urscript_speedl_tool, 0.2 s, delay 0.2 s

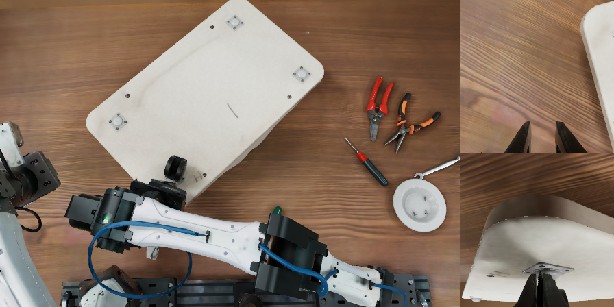R -125 767 170, 20 82 53, -94 2 33, 5. L -337 665 172, -9 91 40, 88 -11 46, 17. Camera 909, -1 95 30, 100 1 0

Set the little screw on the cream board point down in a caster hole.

speedl(in_tool([0.008, -0.002, 0.010, 0.03, 0.01, -0.02]), a=5) # right
rq_move(255) # right
speedl(in_tool([0.000, 0.000, 0.000, 0.00, 0.00, 0.00]), a=5) # left
rq_move(212) # left
